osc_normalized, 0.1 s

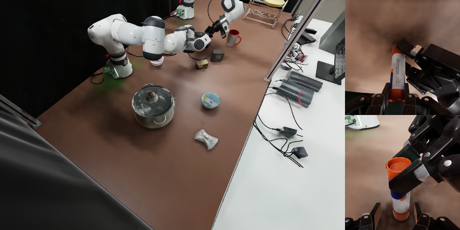R 373 80 21, -27 78 -57, 94 33 1, 57. L 378 88 97, -63 -38 -67, 52 -86 0, 26. Camera 836 -1125 857, -29 46 -84, 85 53 0

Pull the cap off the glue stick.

[0.001, -0.003, 0.000, 0.000, 0.000, 0.000, -0.30, 0.000, 0.000, 0.000, 0.000, 0.000, 0.000, 1.00]
